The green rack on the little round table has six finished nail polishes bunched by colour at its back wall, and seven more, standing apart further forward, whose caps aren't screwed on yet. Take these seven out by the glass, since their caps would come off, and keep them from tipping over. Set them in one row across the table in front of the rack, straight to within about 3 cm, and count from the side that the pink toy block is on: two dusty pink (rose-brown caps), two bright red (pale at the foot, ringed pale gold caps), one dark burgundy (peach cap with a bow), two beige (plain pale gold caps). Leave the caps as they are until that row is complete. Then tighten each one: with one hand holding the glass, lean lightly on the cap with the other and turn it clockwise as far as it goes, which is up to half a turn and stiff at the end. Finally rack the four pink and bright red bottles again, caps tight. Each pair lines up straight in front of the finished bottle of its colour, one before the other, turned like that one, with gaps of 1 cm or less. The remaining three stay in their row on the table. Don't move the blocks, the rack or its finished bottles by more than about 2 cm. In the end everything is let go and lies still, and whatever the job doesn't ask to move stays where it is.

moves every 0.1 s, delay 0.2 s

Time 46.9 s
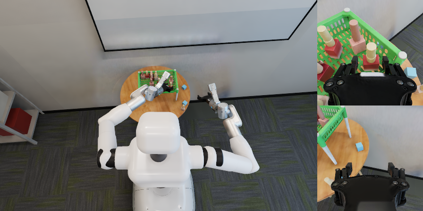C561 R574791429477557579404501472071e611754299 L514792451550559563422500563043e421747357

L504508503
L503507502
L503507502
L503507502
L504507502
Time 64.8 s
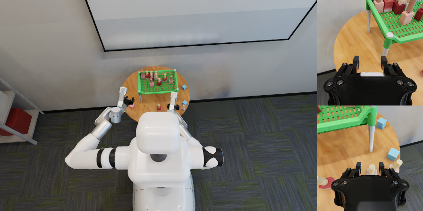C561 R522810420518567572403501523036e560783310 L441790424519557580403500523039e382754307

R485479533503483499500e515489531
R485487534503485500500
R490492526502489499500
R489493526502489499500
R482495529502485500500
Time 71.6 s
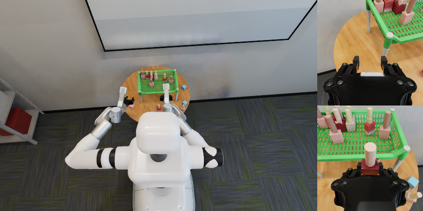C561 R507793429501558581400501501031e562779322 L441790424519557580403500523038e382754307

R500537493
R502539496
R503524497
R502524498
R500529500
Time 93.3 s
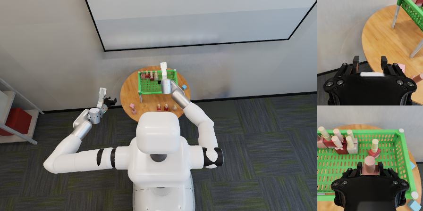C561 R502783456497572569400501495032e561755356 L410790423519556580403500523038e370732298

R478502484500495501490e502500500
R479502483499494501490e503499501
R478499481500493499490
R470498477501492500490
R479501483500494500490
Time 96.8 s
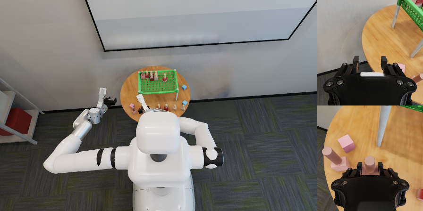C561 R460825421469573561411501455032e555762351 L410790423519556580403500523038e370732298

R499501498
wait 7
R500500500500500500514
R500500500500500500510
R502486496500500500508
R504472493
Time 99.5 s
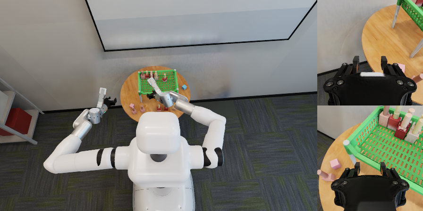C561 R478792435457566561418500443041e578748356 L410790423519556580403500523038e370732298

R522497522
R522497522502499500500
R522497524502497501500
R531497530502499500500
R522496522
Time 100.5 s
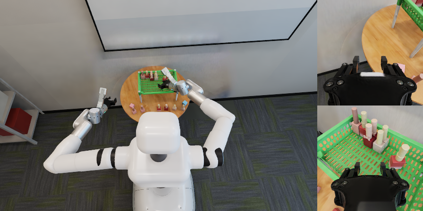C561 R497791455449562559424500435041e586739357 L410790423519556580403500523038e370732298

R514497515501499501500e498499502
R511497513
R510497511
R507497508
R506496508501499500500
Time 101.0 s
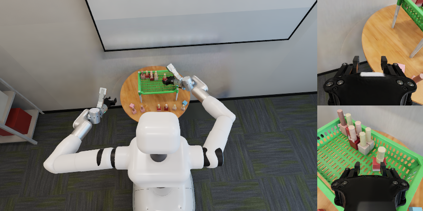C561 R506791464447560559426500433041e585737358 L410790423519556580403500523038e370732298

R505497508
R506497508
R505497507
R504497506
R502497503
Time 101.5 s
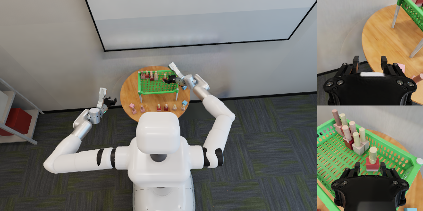C561 R509790467446560559426500432041e584736359 L410790423519556580403500523038e370732298

R500497502
R500497502
R500497501
R500497501
R500498501
hold
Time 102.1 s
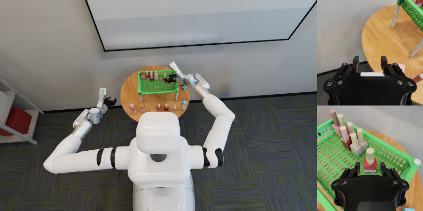C561 R509790468446560559426500432041e584736360 L410790423519556580403500523038e370732298

hold
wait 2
R495508505501499501500
R492514509
R491516507
R493515505
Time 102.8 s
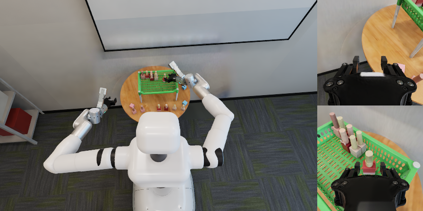C561 R508790470445559560427501432041e582736360 L410790423519556580403500523038e370732298

R495513504
R496513502
R496511501
R496510501
R497510501
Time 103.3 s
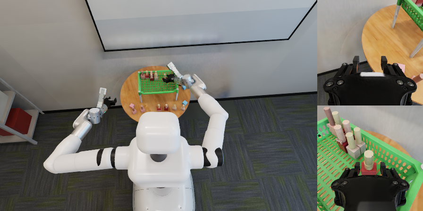C561 R506796473445559560427501432041e576737362 L410790423519556580403500523038e370732298

R497510501
R497509501
R498506500
R499504499
R499503498
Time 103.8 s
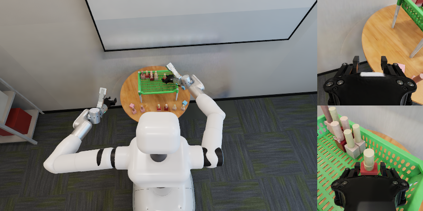C561 R505799474445559560427501432041e572738363 L410790423519556580403500523038e370732298

R499503498
R499503498
R500503499
R500502499
hold
R500501500499500500460
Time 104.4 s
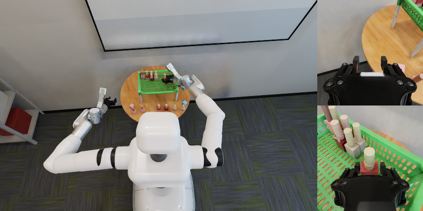C561 R504800474445559559427501432041e572738363 L410790423519556580403500523038e370732298

R500500500500500500460
R500500500500500500470
R500500500500500500469
R500500500500500500469
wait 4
R500486500
R500472500
R493462491501503500490
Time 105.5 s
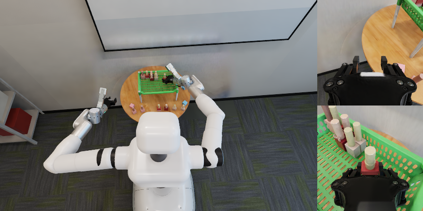C561 R504800473445560559427500432032e573738363 L410790423519556580403500523038e370732298

R486462480501506500490
R479477470501507501490
R479492467501507501490
R478501464499507501490
R486500478499504502490
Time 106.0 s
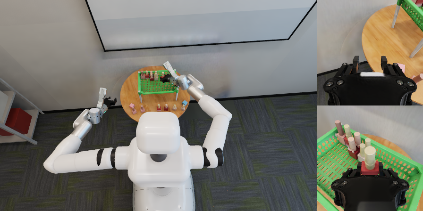C561 R500787465453560565420502440032e581738360 L410790423519556580403500523038e370732298

R486499479500504502490
R487498475501508500490
R477499465500507501490
R483499478499503502490e493518492
R485500479499504501490e491519492
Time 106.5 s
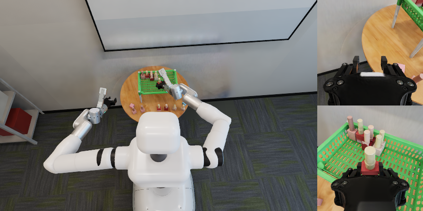C561 R493787452461559570413502451032e582746355 L410790423519556580403500523038e370732298

R486499475500508501490
R474500464500507502490
R484499478500504501490
R484501478499504501490
R486503475500508500490
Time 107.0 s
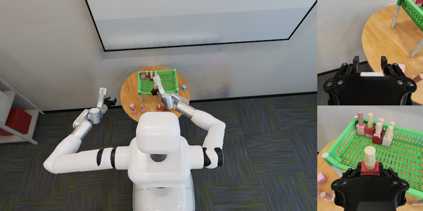C561 R487787441469559575408502461032e578755351 L410790423519556580403500523038e370732298

R476505465499507502490
R480516470499505501490
R483525476500504501490
R488531479499505500490e483520483
R492535486499503500490e488517483
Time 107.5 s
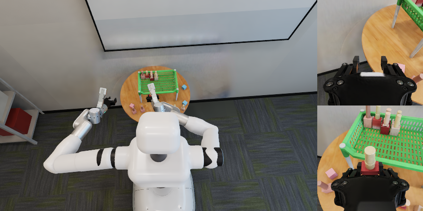C561 R479791428478559578404501472032e569763347 L410790423519556580403500523038e370732298

R496538493
R501540497
R501524498
R501524499
R499528501
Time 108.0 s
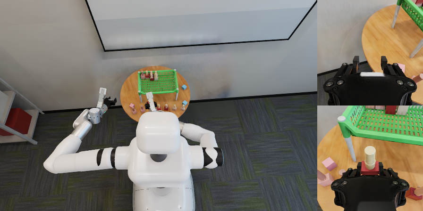C561 R476808423480559578403500475032e565769341 L410790423519556580403500523038e370732298

R501534498
R501525498
R500519499
R500516500
R500515500
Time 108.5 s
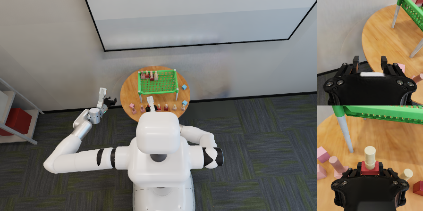C561 R476819423480559578403501475032e564771339 L410790423519556580403500523038e370732298

R500512500
R499510499
R499508499
R500508500
R500507500
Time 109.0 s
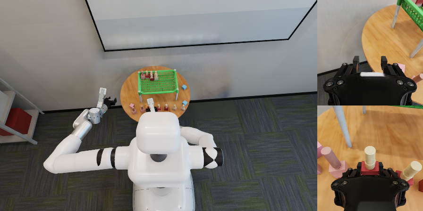C561 R476826423481559578403501475032e562772338 L410790423519556580403500523038e370732298

R500507500
R499505499
R499502500
hold
hold
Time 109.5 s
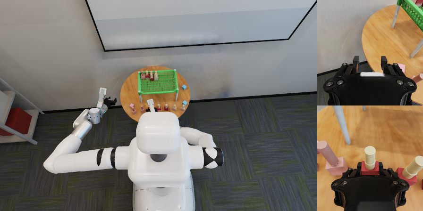C561 R476829423481559578403501476032e562772337 L410790423519556580403500523038e370732298

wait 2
R500501499500500500514 L500500500500500500505
R501501499500500500507 L500500500500500500505
R501488496 L514500498501501500500
R502474493 L527499497
R501465492498499501500 L537499496501502499500
R502465493497497500500 L539498497502503499500
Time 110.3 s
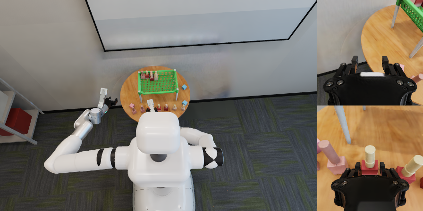C561 R477827421481560578403501475039e563772337 L413790423519556581403499523043e370734298

R502462496498496500500 L540499497
R501476499 L525498498
R512484502499497500500 L526497498501502499500
R525488500496495498500 L530498498
R532483504495495498500 L540498496501502498500
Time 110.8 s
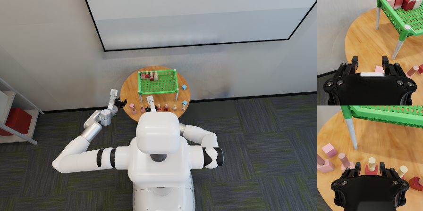C561 R477814418477563574404500471039e568770339 L428790421522555581403500526043e374742300

R519487505498498499500 L526497499
R523491506500499500500 L525499498501502499500
R530495503498497499500 L530499498
R541496506497497498500 L540498496501502499500
R524494506 L526497498
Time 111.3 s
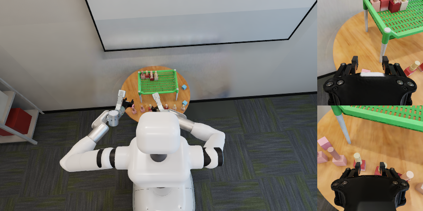C561 R489811417473569567407500463039e580765339 L442790420523554581404500528043e379751303

R525495506499498499500e517493494 L525498498501502499500
R529495503498496499500e522489492 L530499498
R541496506498498498500 L539498496501502499500
R525497503 L526497498
R524495505499499499500 L525498498501502499500
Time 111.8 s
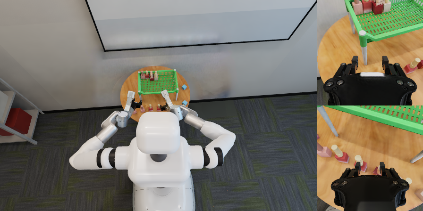C561 R502810419471573562409500458039e591760336 L455791419525553581404499529043e385758306

R529495503497496499500 L530499497
R540494507498497498500 L539499495501502499500
R526495506 L525498498
R526496505499499498500 L524499498501502499500
R530496504498497498500 L529500498
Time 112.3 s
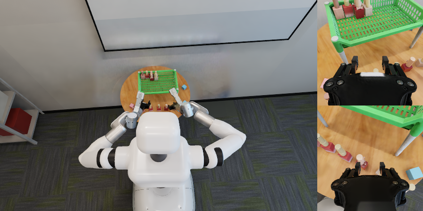C561 R518810420469577556412500453039e602752333 L472790417528551581405500532043e395766311

R541495508498497497500 L538500496500502500500
R526496506 L524499498
R523497506498497497500 L524498498501502499500
R522498502495493496500 L530500498
R531497506495494495500 L539500496501502499500
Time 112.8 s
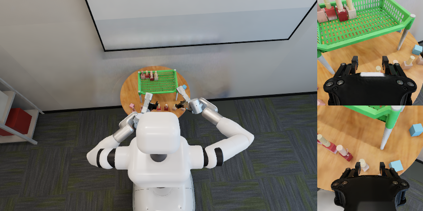C561 R531809421469580552414500449039e608745331 L484790416530551581406500535043e403770315

R519496506498497497500 L524499498
R514497505497496496500 L523499498
R512499501494492495500 L530499498501501500500
R515497505495492495500 L540499495501503499500
R509496505498495497500 L523499498
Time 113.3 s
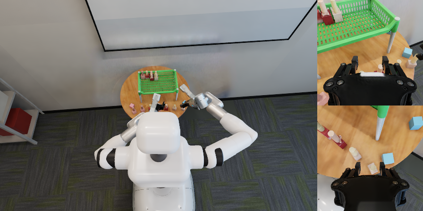C561 R540810420469587539421500438039e610739333 L499790415532549581407500536043e413774318

R508497504497495496500 L523498498e520505502
R509499502495493494500 L530499498501501500500e526505503
R511498504495492494500e495479518 L540500494
R505497504498495497500e498482512 L524500497
R508496506498495495500 L524499498501501499500
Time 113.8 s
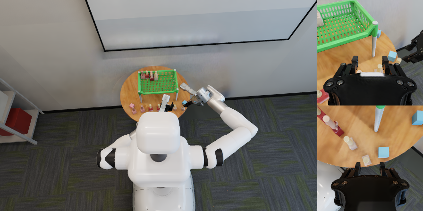C561 R545811420472592527430499429039e609733339 L514790413534548581408500539043e425777321

R508498503496492494500 L529501498502501500500
R509498504496491493500 L538502495502503500500
R508498504496491493500 L533512497
R507498504496491492500 L527523498
R507498504496492493500 L522529497500502500500
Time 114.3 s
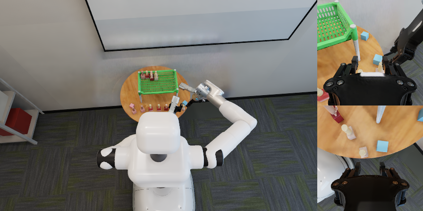C561 R550811421479596516440500420039e605725346 L529791412536546581409500541043e435777324

R506498503496492493500 L513532498e501498506
R508498503497491492500e487481516 L503535500e497498505
R506498503497490492500e486481515 L499538501
R505497504499495495500 L499524501
R504498504499495495500 L499525499500501501500
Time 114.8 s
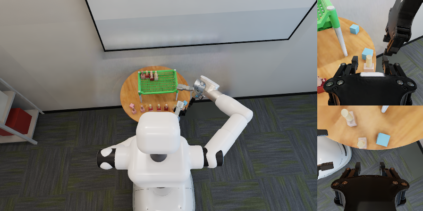C561 R553812420490599505453500412039e599719354 L537806411538545581410501543043e439777325

R505500502498493494500 L501528499
R504499502498492493500 L498534499
R504498502498494495500 L499525499
R501498502499489498500 L500520499
R500498503501484499500 L501517499e501498505
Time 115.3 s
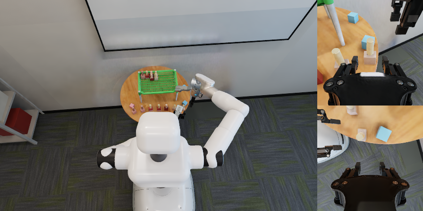C561 R556812421500600500464500407039e594715358 L536819412539545581410500543043e439777324

R500498502501485499500 L500515499500501500500e500498506
R499498500500488500500 L500510501
R499498500500490500500 L499509501
R500499501501492500500 L500508501
R499499501501492500500 L501507500
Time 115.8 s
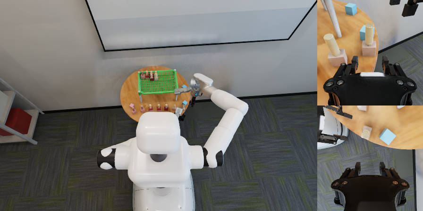C561 R557812421501600500486500401039e593712359 L536827411539545580410500544043e440777325

R500499501500491500500 L500507500
R500498501500491500500 L500508500
R500498501500496500500 L500505499
R499498501500478500500e497490502 L501502499e499497506
R499499501501458500500e495487503 Le498497507
